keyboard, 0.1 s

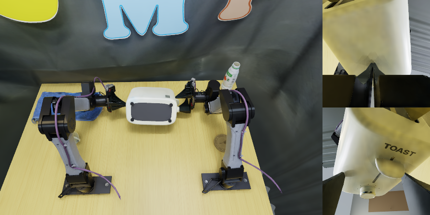R 80 785 525, -100 0 -2, 0 99 -17, 87. L -176 776 510, 99 7 12, 3 -95 31, 0. Camera 923, 0 84 54, 100 0 0

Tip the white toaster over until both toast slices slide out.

R> f1 s1 i4 x1 L> f1 s2 i5
